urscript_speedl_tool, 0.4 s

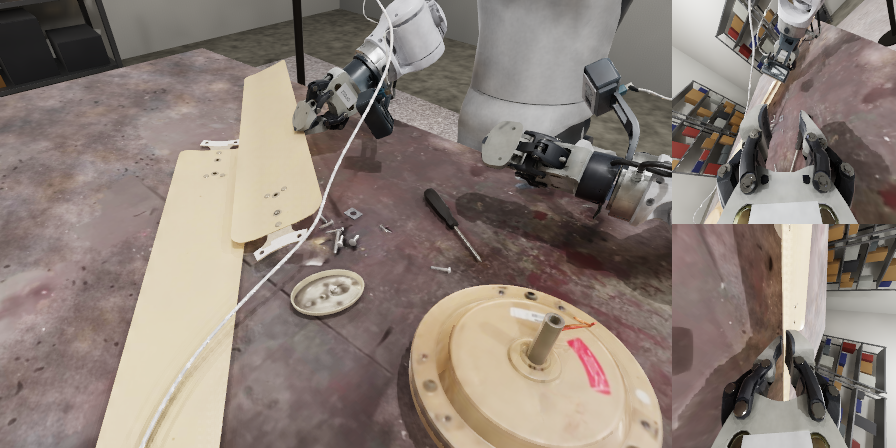R -60 323 620, -75 48 -45, -50 -86 -7, 3. L 203 279 483, -79 4 61, 46 70 54, 38. Camera 384, 0 65 76, 100 0 0

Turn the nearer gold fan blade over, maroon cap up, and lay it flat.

speedl(in_tool([0.002, 0.007, -0.002, -0.02, -0.01, 0.01]), a=5) # right
rq_move(255) # right
speedl(in_tool([0.000, 0.000, 0.000, 0.00, 0.00, 0.00]), a=5) # left
rq_move(178) # left
